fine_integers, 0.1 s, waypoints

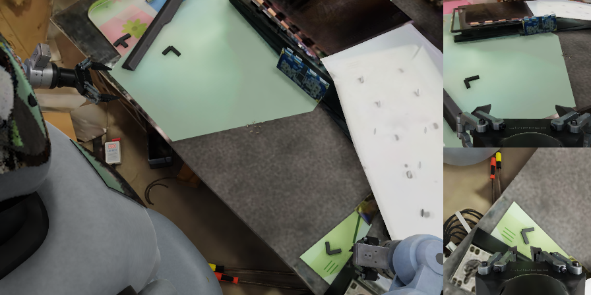R 438 -317 136, 5 20 -98, 75 64 17, 22. L 288 463 150, 75 -29 -60, -36 -93 0, 103. Camera 105 -222 1100, 27 31 -91, 76 -65 0
43805,-31744,13571,-12785,-28109,-3159,2207,28809,46289,14954,26289,-4853,13113,10340

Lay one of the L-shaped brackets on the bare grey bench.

44824,-30550,11050,-10998,-29026,-2033,2129,28809,46289,14954,26289,-4853,13113,10340
